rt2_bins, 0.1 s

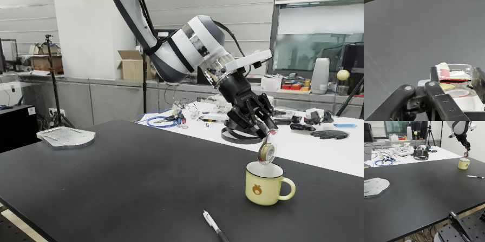R 619 -292 191, -9 -72 -69, -95 28 -17, 41. Camera 2 -449 399, 79 53 -29, 56 -83 0

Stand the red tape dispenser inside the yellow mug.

0 128 128 128 128 128 128 254
